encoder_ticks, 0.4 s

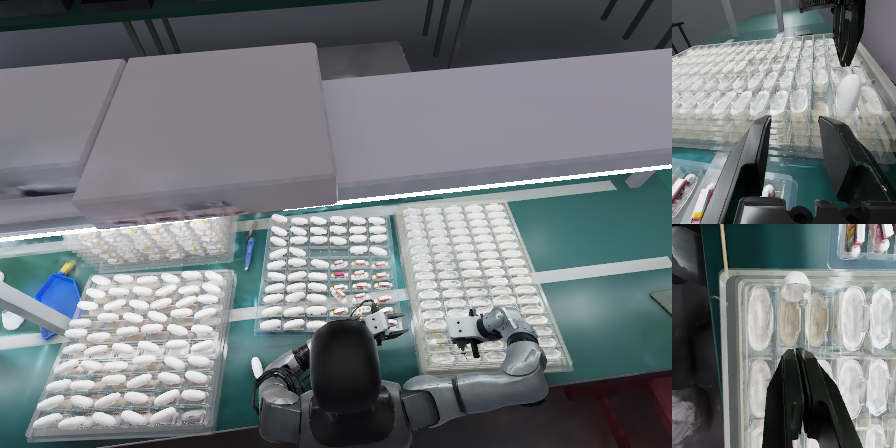R joints -45 -112 74 8 42 -37 62, 162 -295 132, 2 43 -90, 100 -6 0, 0. L joints -47 19 -55 -5 -25 14 -20, 219 -163 137, 12 -98 -16, -99 -10 -14, 35. Camera -89 20 1079, 57 -3 -82, -9 -100 -3
1542,778,2891,2141,2531,1622,2749,0,1516,2265,1421,1993,1759,2208,1823,35

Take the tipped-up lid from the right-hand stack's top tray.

1542,778,2891,2141,2531,1622,2749,0,1382,2189,1302,2059,1592,2292,1859,36
